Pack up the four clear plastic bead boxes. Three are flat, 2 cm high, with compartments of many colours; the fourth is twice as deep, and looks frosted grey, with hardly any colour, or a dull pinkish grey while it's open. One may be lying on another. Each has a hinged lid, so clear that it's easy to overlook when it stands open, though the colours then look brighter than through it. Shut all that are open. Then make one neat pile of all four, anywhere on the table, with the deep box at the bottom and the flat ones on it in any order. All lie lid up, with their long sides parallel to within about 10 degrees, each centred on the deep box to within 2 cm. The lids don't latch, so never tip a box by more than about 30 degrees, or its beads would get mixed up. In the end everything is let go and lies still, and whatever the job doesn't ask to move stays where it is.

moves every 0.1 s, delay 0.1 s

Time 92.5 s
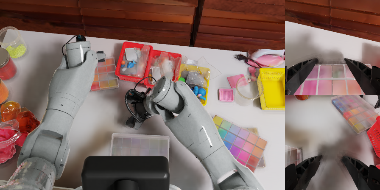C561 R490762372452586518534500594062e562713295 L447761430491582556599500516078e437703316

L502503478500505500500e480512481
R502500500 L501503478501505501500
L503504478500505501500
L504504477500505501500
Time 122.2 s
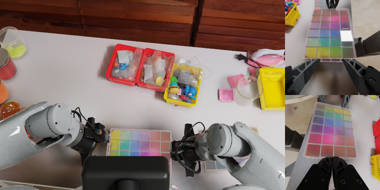C561 R523746332451586515503484599000e605686263 L474746333549587498496500400064e380677287

R491497495500498503500 L510495496500503497500
R491497495499499503500 L510495495500502497500
R491497495499499503500 L511495495500502497500
R491497495499499503500 L511495495500502497500
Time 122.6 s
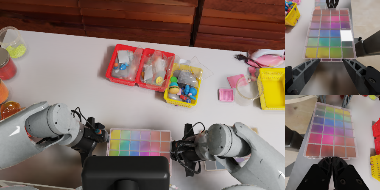C561 R523746332451586515503484599000e605686263 L474747334549587498496500400064e380677287

R491497495499498503500 L510495495500503497500
R491497495499498503500 L510495495500503497500
R491497495499499503500 L511495495500502497500
R491497495 L511495495500502497500
R491497495 L510495495500502497500
R491497495 L510495495500503497500
R497499497500500501500 L505498498500501499500
R502501500500501500500 L499501501500500501500
R507501499 L494500501
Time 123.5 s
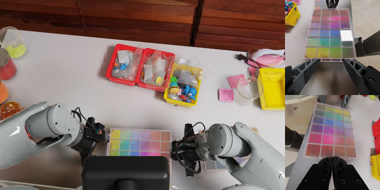C561 R523746332451585516503484599000e606686262 L474747334548588498496500400064e380677287

R512500499 L490499501
R512493500 L489492502
R508486500 L493485501
R510481501 L504480503
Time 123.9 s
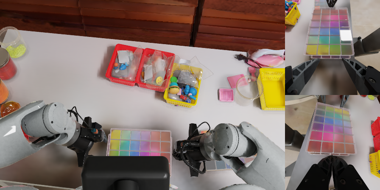C561 R526744331450585515503484599000e607682261 L471745333548588497496499400064e379675287

R516480502 L513479505
R534483505 L533481507
R548487506500501499500 L547484510
R562495507499503498500 L559489509501502500500
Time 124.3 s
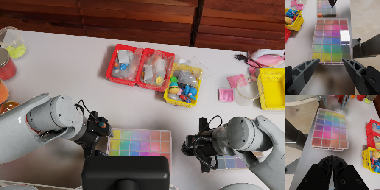C561 R534736333449585515502484599000e610676258 L480737335548588498497499400064e383678293

R567499506499503499500 L563495510
R570501506499503499500 L566498507500501502500
R570501507 L565500507501500504500e545440583
R568501510500500500500 L563504510502497509500e562428584
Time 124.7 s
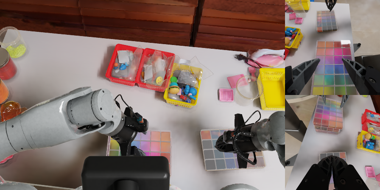C561 R560735335450586515503485599000e609674249 L505734336550586496495498400064e399683313

R567502513500497500500 L568507509503494513500e583434576
R565502515500495499500e514474522 L568509509503492515500e595444562
R563501515500495499500e516467527 L569509508503491515500e602456545
R554515510499497498500 L559519509503493514500e594474526
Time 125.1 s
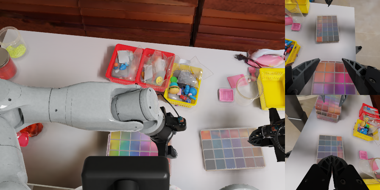C561 R585735339449585512496483599000e611669254 L529735336542591497501497400064e422667334

R545528507499498499500 L548528509503496512500e579491509
R530536502 L528535509502498503500
R523537501 L517537508502499496500
R512532498498501498500 L504534504501499491500
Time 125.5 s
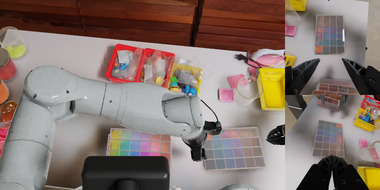C561 R600746343448584512494482598000e615658266 L546745339534594503506501400064e447663339

R510527494496500497500 L500527500500500486500e482507499
R504517492496499498500 L495516501500500492500e486500500
R504512488496499497500e499499506 L493507502
R502504495e501505494
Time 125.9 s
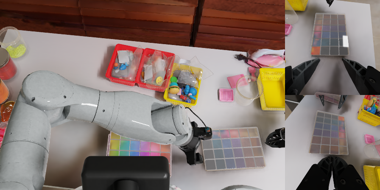C561 R602754343449585511494484598000e615645281 L547754339546589503506500400064e443667338

L500500502
L500500503
L500500503
hold
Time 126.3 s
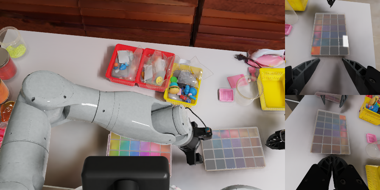C561 R602754343450586511494484599000e615646280 L547754339546589503506500400064e443667338

hold
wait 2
Re497489513
Re493480524
R502500498e490477530
